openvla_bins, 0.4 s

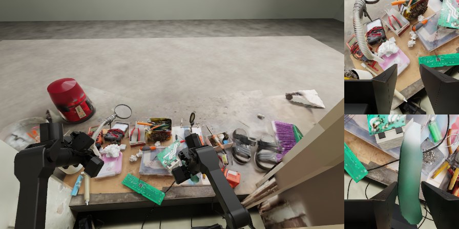R 83 265 714, -12 53 84, 89 -31 32, 35. L -317 163 618, 19 20 96, 85 47 -26, 33. Camera 858, 0 -70 -72

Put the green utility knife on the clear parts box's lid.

83 115 148 123 152 149 88 128 128 128 128 128 128 100
